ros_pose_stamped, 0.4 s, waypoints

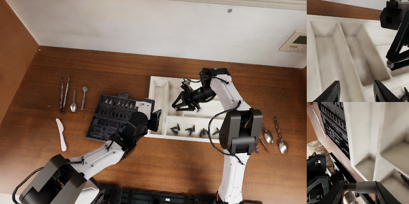R 386 -49 118, -30 75 -58, -4 -62 -79, 34. L 350 40 134, 78 -44 -44, -30 -89 34, 36. Camera 58 35 845, 43 3 -90, 10 -99 2
right_pose: {position: {x: 0.3857, y: -0.0491, z: 0.1181}, orientation: {x: -0.888, y: -0.052, z: 0.146, w: 0.434}}
right_gripper: {position: 0.0336}
left_pose: {position: {x: 0.3503, y: 0.0398, z: 0.1342}, orientation: {x: 0.847, y: -0.050, z: 0.476, w: 0.230}}
left_gripper: {position: 0.0360}

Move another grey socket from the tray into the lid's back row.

right_pose: {position: {x: 0.3815, y: -0.0271, z: 0.1367}, orientation: {x: -0.847, y: 0.067, z: 0.221, w: 0.479}}
right_gripper: {position: 0.0274}
left_pose: {position: {x: 0.3431, y: 0.0213, z: 0.1383}, orientation: {x: 0.813, y: 0.114, z: 0.516, w: 0.244}}
left_gripper: {position: 0.0357}
